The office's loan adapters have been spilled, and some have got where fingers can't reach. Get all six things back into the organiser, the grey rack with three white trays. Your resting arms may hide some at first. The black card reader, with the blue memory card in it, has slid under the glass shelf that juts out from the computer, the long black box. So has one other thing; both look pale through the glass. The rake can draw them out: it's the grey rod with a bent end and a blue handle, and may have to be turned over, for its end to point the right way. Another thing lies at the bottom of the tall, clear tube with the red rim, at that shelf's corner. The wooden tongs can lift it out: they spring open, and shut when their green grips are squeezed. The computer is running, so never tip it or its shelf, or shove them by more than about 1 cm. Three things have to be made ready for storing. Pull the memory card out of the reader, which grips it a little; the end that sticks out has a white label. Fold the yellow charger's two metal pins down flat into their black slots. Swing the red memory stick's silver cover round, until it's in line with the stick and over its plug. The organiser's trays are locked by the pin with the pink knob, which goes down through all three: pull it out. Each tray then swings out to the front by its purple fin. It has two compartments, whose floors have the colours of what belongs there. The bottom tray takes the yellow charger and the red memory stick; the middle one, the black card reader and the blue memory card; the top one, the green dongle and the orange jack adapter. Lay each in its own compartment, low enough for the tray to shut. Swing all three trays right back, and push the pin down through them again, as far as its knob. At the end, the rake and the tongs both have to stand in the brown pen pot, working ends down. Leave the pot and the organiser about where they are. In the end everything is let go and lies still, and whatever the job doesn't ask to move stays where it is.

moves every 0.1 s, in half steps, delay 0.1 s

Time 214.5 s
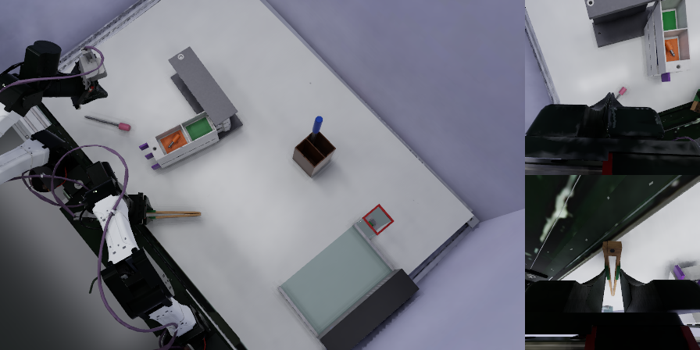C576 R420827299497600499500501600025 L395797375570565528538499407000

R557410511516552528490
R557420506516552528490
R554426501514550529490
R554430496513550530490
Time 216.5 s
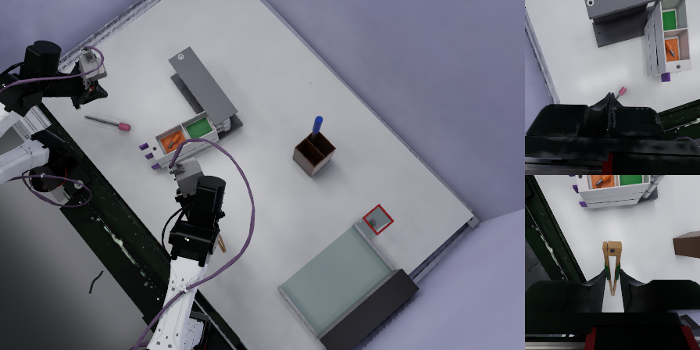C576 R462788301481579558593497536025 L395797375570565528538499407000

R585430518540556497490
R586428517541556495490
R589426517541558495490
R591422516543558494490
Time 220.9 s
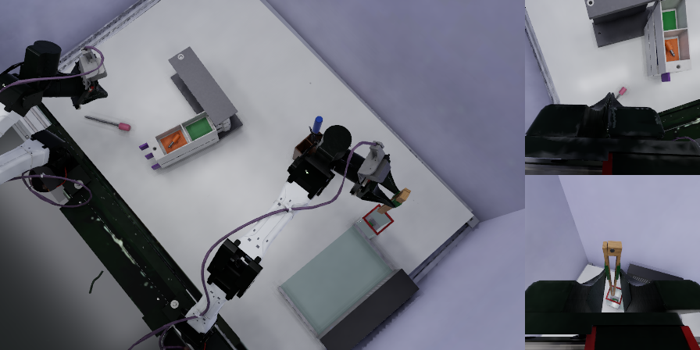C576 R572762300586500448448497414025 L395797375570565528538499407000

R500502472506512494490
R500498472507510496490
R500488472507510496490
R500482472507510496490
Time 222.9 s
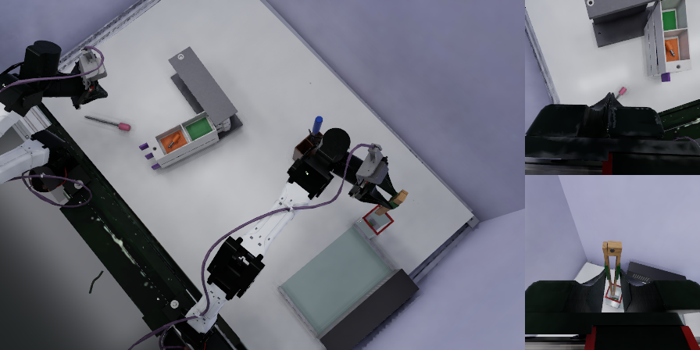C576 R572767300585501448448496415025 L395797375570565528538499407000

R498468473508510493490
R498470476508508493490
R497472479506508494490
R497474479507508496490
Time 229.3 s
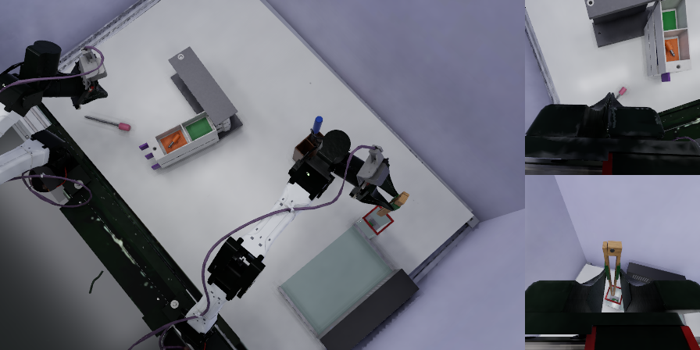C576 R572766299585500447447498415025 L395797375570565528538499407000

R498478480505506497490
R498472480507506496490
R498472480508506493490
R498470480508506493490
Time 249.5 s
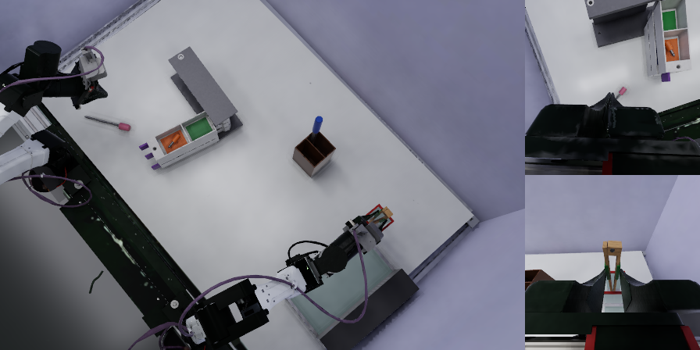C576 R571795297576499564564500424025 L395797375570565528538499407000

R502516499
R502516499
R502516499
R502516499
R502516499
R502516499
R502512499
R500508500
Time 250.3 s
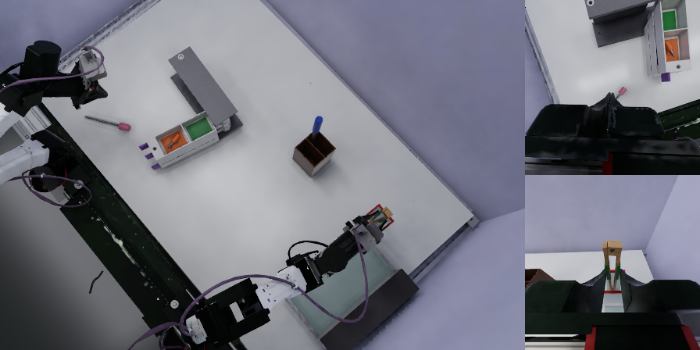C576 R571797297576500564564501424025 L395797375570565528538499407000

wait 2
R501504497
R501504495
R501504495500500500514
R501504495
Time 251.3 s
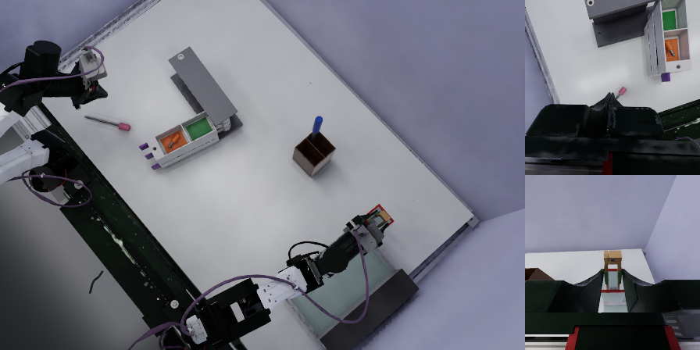C576 R571797297577500564564501423029 L395797375570565528538499407000

hold
hold
hold
R500500500500500500514
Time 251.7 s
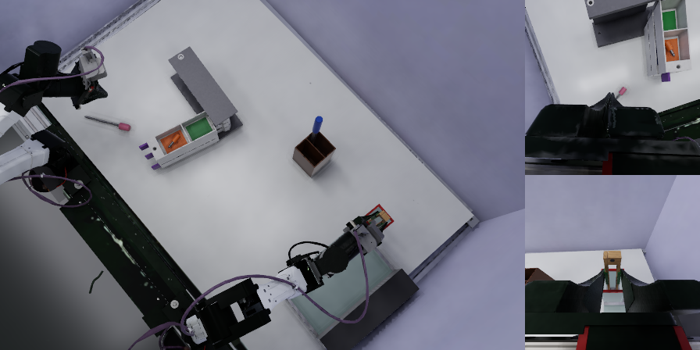C576 R571797297577500564564501423029 L395797375570565528538499407000

hold
hold
R500502500500500500489
R500500500500500500488
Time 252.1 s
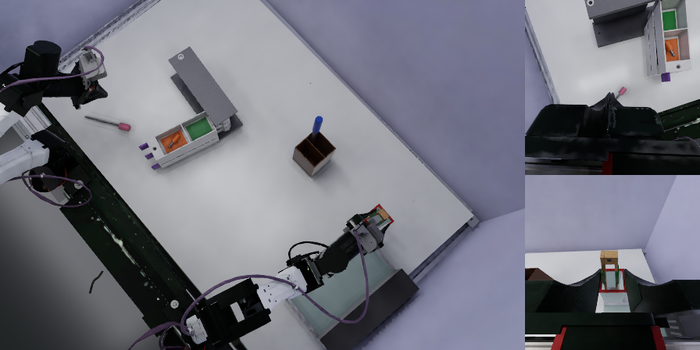C576 R571797297577500564564501423041 L395797375570565528538499407000

R500500500500500500491
hold
hold
hold
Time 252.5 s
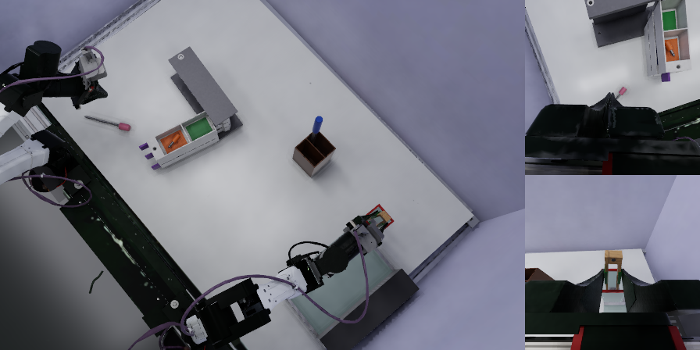C576 R571797297577500564564501423032 L395797375570565528538499407000

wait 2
R500504500
R500508500
R500512500
R500516500
R500520500
R499522498
R499522498
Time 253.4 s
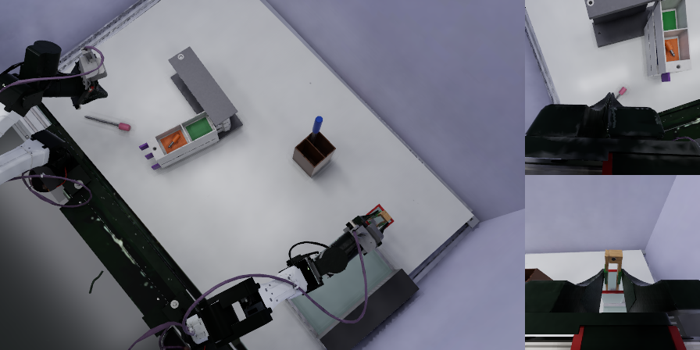C576 R572797297577498564564500423032 L395797375570565528538499407000

R497522499
R499522498497500506500
R497522499497500506500
R497522499497500506500
R499524498497500506500
R497522499497500506500
R497522499497500506500
R499522498497500506500
R497524499497500506500
R497522499497500506500
R497522499497500506500
R497522499497500506500
R497522499497500506500
R497522499497500506500
R497522499497500506500
R497522499497500506500
R497522499496500505500
R497522499497500506500
R497520499496500505500
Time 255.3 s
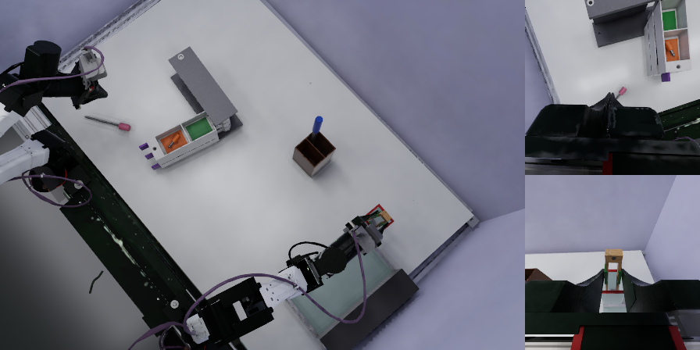C576 R571798297577498564564500423032 L395797375570565528538499407000

R498516501
R498514501
R500512500
R500512500
R500512500
R498508501
R498502501
R500502500498500504484
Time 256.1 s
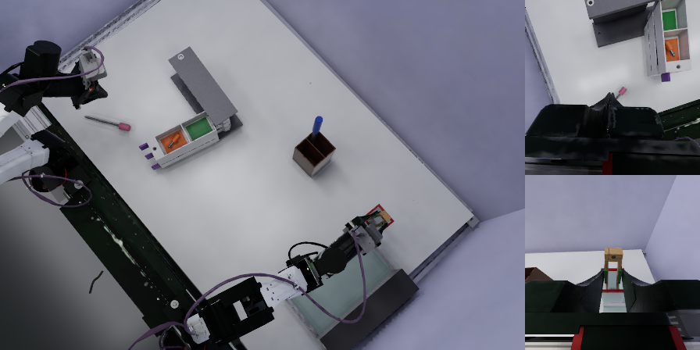C576 R571799297577498564564500423032 L395797375570565528538499407000

R500502500498500504484
R500500500499500503488
R500498500499500503488
R500498500499500503488
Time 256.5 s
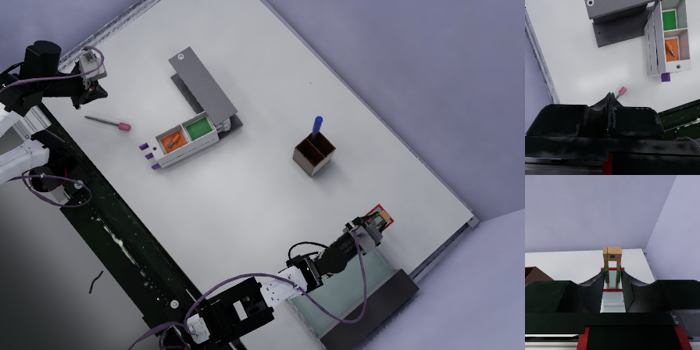C576 R571799297577499564564500423029 L395797375570565528538499407000

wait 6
R501488502
R501476502
R501462502
R501448502
R501426502
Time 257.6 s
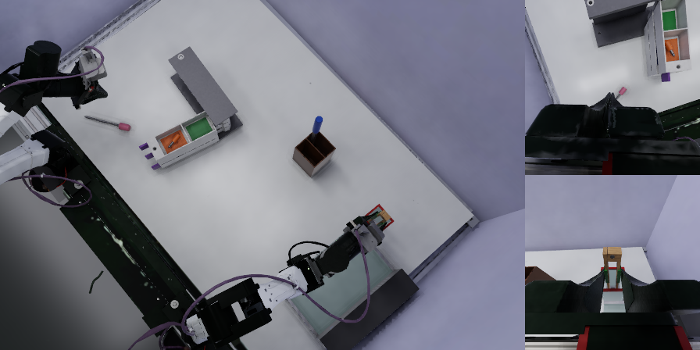C576 R571799297577503564564501423029 L395797375570565528538499407000

R501404502505500493490
R501384502505500488490
R502364503509500483490
R505346504511500480490
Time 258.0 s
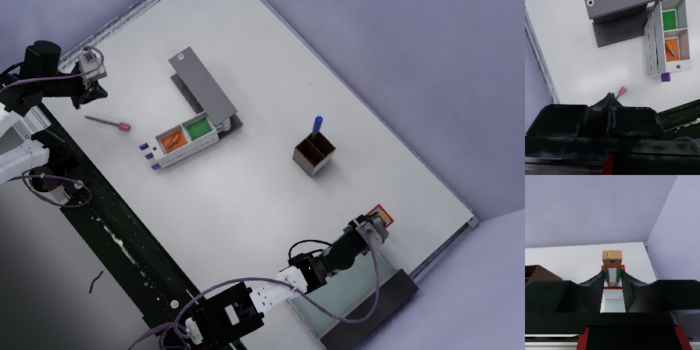C576 R571797296576512564564503423029 L395797375570565528538499407000

R505338504514500476490
R506356506513498474490
R505356504514498473490
R505352504514500473490
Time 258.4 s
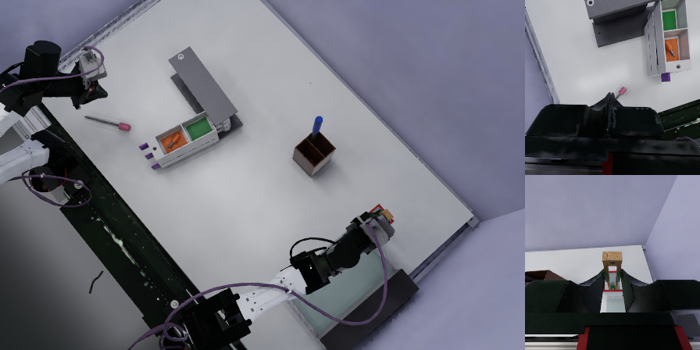C576 R571788296576514564564503423029 L395797375570565528538499407000

R505338504514500473490
R504344502515500470490
R502336503517500469490
R501332502515500470490
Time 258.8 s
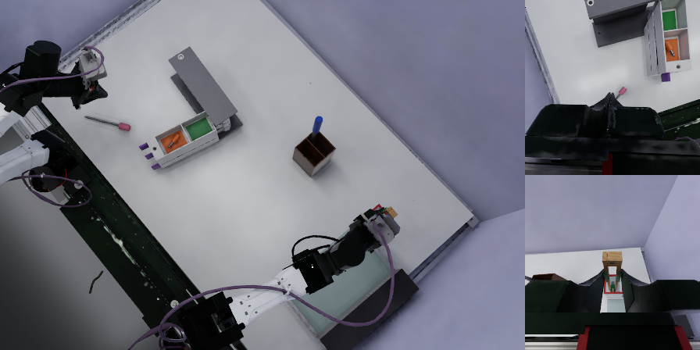C576 R571781297576514564564504423029 L395797375570565528538499407000

R504348502515500470490
R501334502515500470490
R498352501515500470490
R480346505515498470490
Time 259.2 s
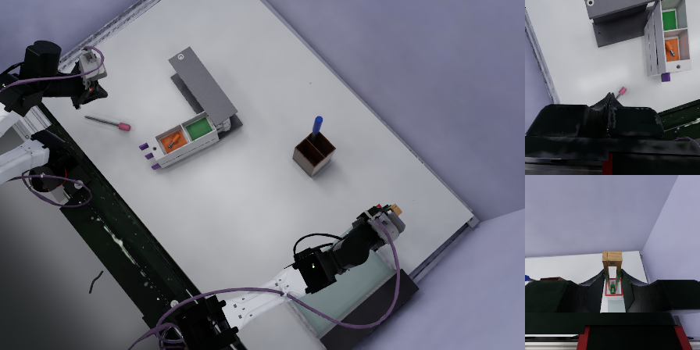C576 R572774297576515564564504423029 L395797375570565528538499407000

R458338508517498469490
R460348507517498469490
R470358508519498468490
R454376516519496468490
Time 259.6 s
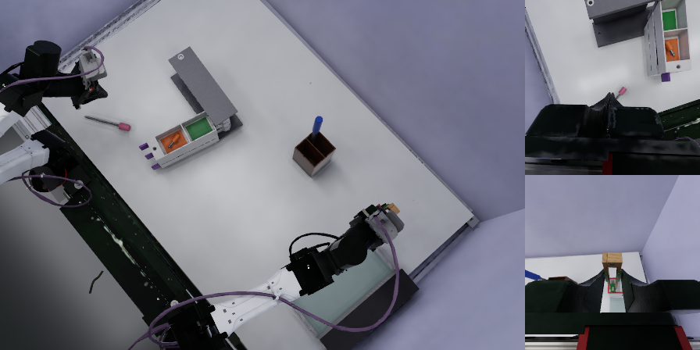C576 R568767296575515564564504423029 L395797375570565528538499407000

R435394520517496469490
R411400527516494472490
R423406519516496472490
R427410517517496474490
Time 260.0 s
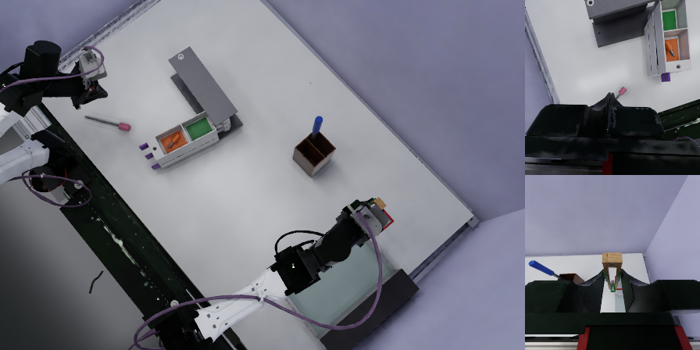C576 R559763299573513567567503426029 L395797375570565528538499407000

R429422514517498474490
R416434519516498477490
R432430519516498477490
R433420521518498475490
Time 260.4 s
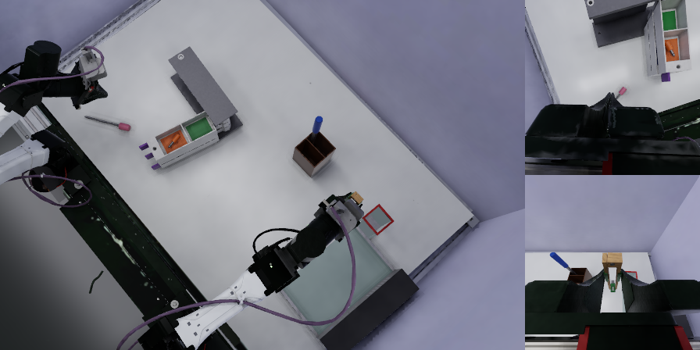C576 R545762303571512570570502429029 L395797375570565528538499407000

R433420521519500477490
R420432526520500479490
R434432522518500480490
R439430522520502479490
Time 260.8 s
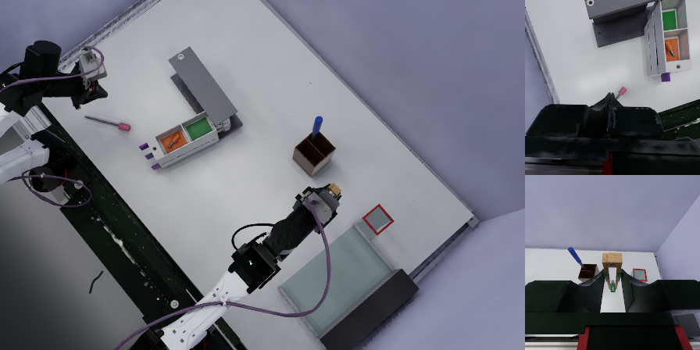C576 R535761306569511572572501431029 L395797375570565528538499407000

R442430524521502481490
R427434534519502482490
R440434528520500483490
R443430526522502482490
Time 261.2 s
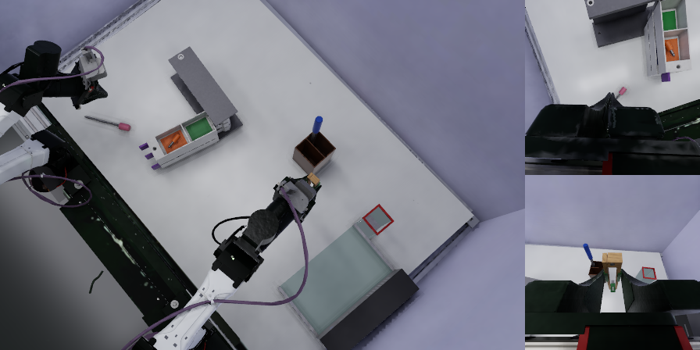C576 R524760312567511574574499433029 L395797375570565528538499407000

R446432527523504484490
R435436536522504487490
R445434532524502486490
R448434530525504488490
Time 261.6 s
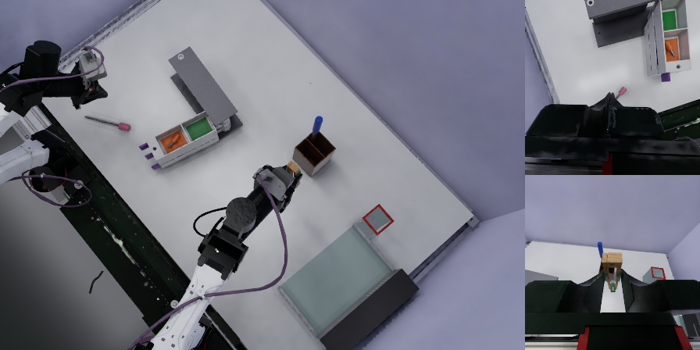C576 R513760318565510576576498435029 L395797375570565528538499407000

R451432531525506488490
R438432541525504488490
R449432539526502489490
R453432542527504491490
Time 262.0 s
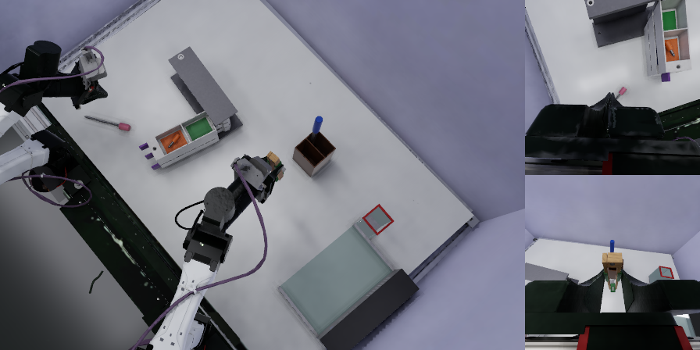C576 R503760323563511577578496437029 L395797375570565528538499407000

R455424542529506490490
R441416553532504491490
R448408546534502491490
R450406545535502493490
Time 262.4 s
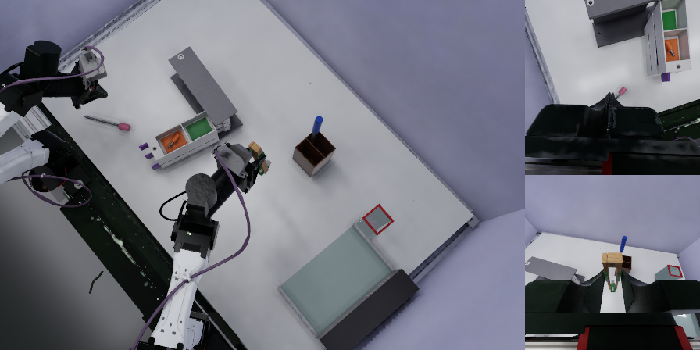C576 R494763329562513578579493439029 L395797375570565528538499407000

R452408544535504493490
R437408555536502495490
R443414549535500496490
R447418547533502497490
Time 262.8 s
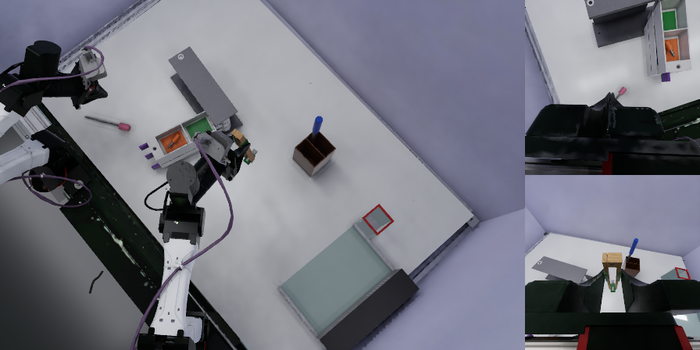C576 R484762335560511579580492441029 L395797375570565528538499407000

R448418546534504499490
R456416540536504498490
R442422548535500500490
R440426549535502500490
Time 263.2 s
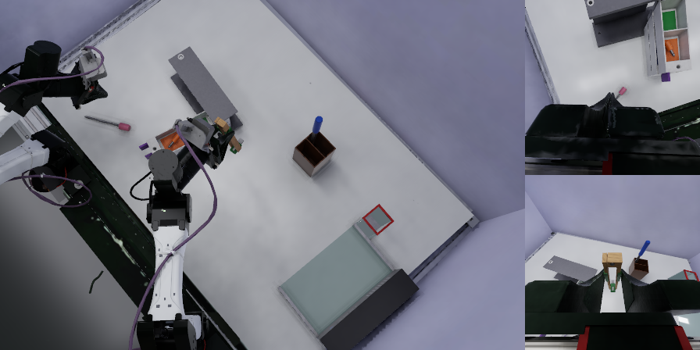C576 R476762341559511580581492442029 L395797375570565528538499407000

R454420543535502500490
R444424547534500503490
R442428548534500503490
R452424540534502503490
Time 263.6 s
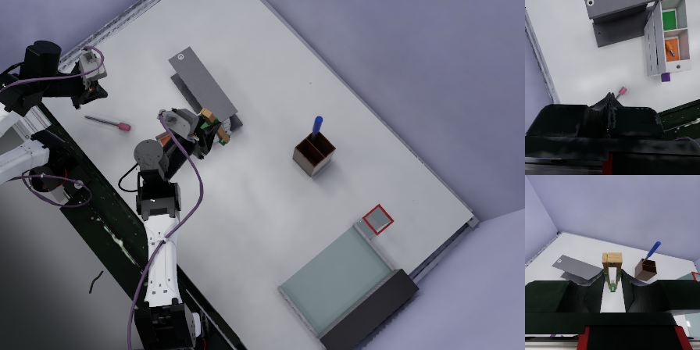C576 R468762347557510581582491443029 L395797375570565528538499407000

R439430547533500504490
R441434546531500505490
R450428541533502504490
R456446535531502505490
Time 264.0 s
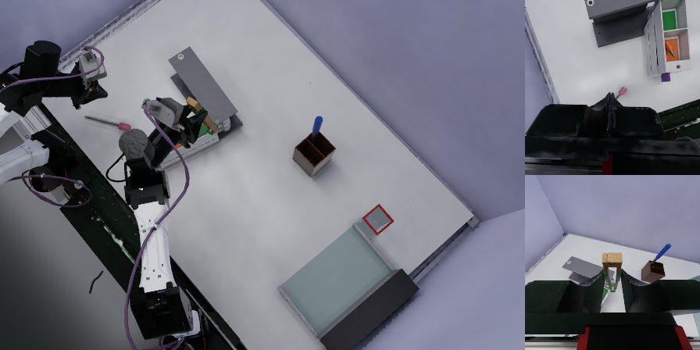C576 R460762354556508583583491445029 L395797375570565528538499407000

R465458527531502505490
R474454522531502505490
R481456518532502507490
R485456511532502507490
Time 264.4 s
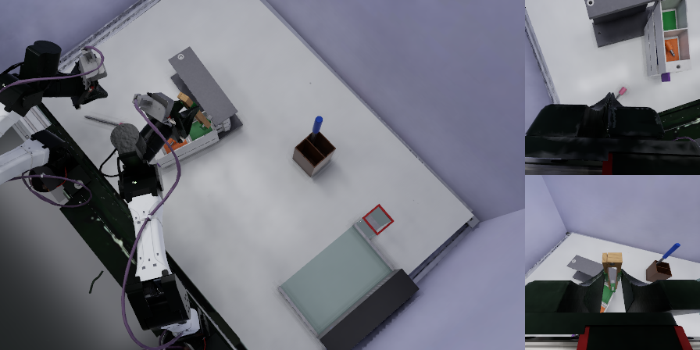C576 R455765357555508583583491445029 L395797375570565528538499407000

R489460509530502508490
R489466509527502507490
R488476507524502505490
R488480507524502505490
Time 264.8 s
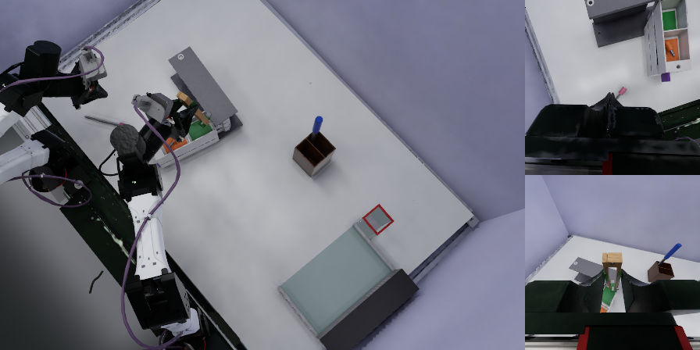C576 R455764358556506583583493445029 L395797375570565528538499407000

R488484507524502505490
R488486507524502505490
R489482509524500505490
R488474507524500505490
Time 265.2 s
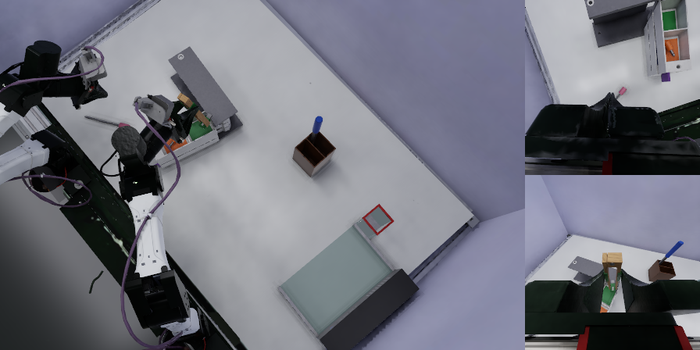C576 R455768358556506583583493444029 L395797375570565528538499407000

R488468507524500505490
R488464507524500505490
R488464507524500505490
R488466507522500506490
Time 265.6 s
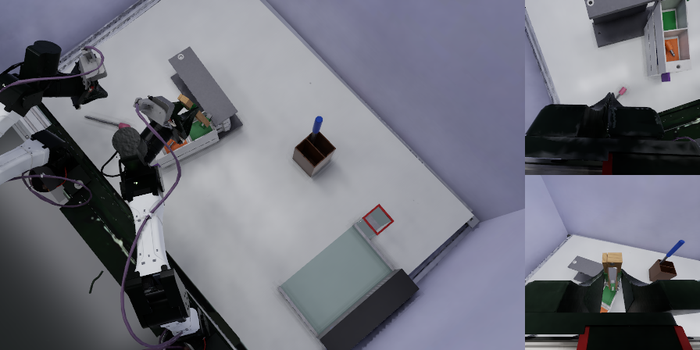C576 R455768358556505583583494444029 L395797375570565528538499407000

R490468506521500504490
R492470507519502505490
R492470507519502505490
R492470507518502503490
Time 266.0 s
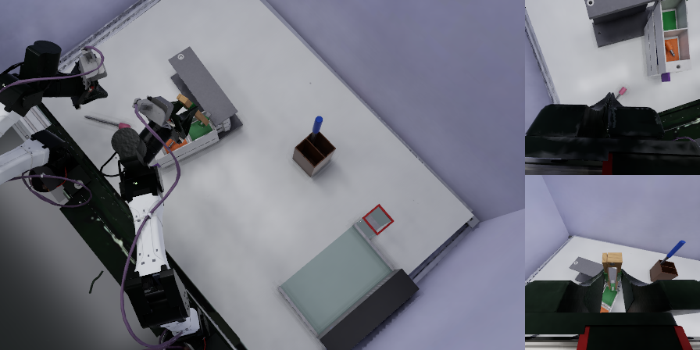C576 R454767358556504583583495444029 L395797375570565528538499407000

R491468505519500505490
R491466505519500505490
R491466505519500505490
R491466505519500505490
R491466505521500504490
R493466504519500505490
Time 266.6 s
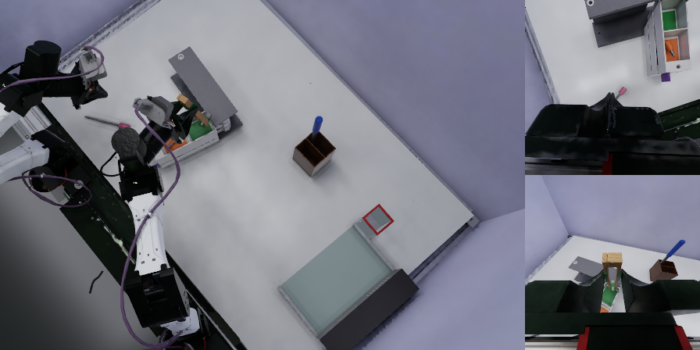C576 R454768358556504583583494444029 L395797375570565528538499407000

R493468504519500505490
R496472505516500504490
R496472505516500504490
R496472505516500504490
R496472505516500504490
R496472505516500504490
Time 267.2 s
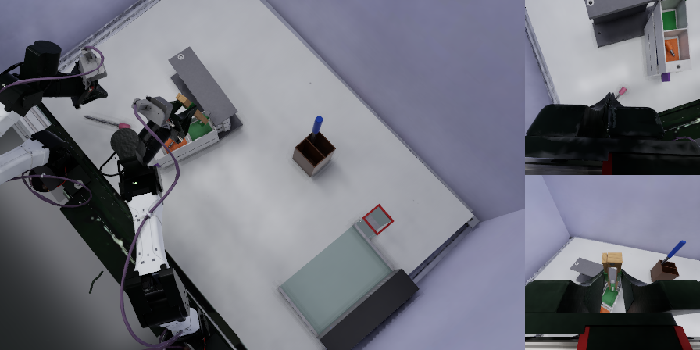C576 R454767358556503583583496444029 L395797375570565528538499407000

R498474504515500503490
R497480502511500503490
R498486501508500502490
R498492501
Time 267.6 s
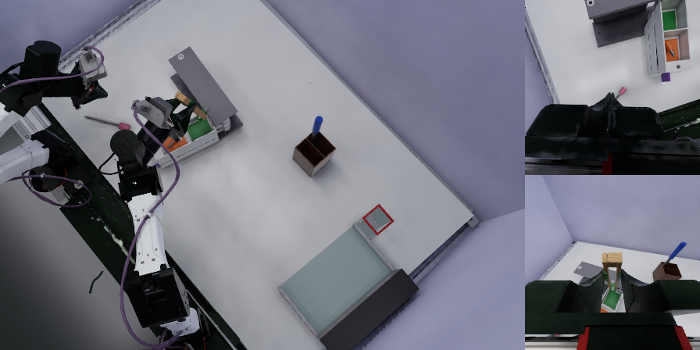C576 R454764359556500583583500444029 L395797375570565528538499407000

R498494501
R498494501
R498496501
R498496501
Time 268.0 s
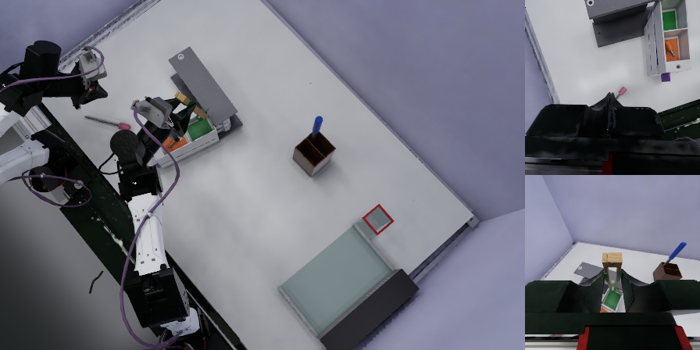C576 R454764359556499583583500444029 L395797375570565528538499407000

R498496501
R499498503494500506490
R501498502485500511490
R502498503480500517490
R504490507477500520490
R506498506479500519490
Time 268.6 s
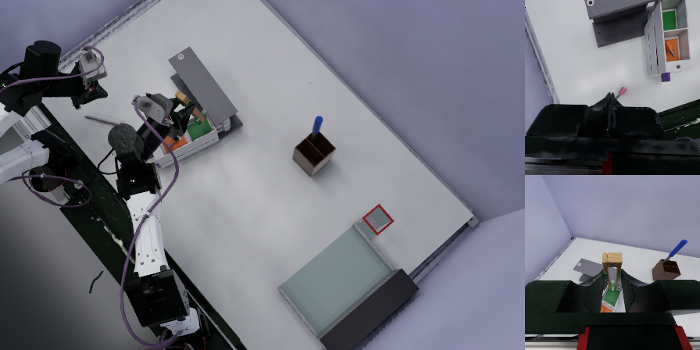C576 R453763359556508582583499444029 L395797375570565528538499407000

R505514504480500517490
R507530500484500512490
R510532501491500508490
R508518502497500506490
